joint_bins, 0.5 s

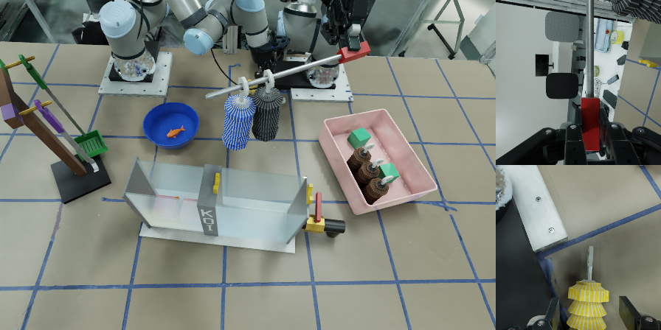R joints 152 -77 130 -163 -89 -6, 113 150 77, 13 32 -94, 93 -36 0, 65. L joints -103 -66 -127 -7 108 -281, 459 214 494, 94 10 -34, -33 -11 -94, 20. Camera 874 6 796, -50 7 -87, 2 100 7

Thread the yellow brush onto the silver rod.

128 127 130 127 127 133 192 128 128 128 128 128 128 1
